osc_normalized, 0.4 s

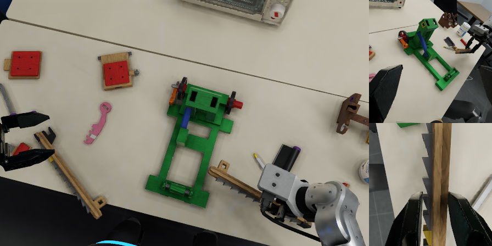R 214 -195 69, -8 49 -87, 96 -21 -20, 24. L 223 225 218, 47 -85 -25, -71 -53 46, 81. Camera 143 -40 808, 25 6 -97, 23 -97 0

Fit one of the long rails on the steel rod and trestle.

[0.134, 0.177, 0.117, 0.261, -0.020, -0.137, 1.00, 0.000, 0.000, 0.000, 0.000, 0.000, 0.000, -1.00]
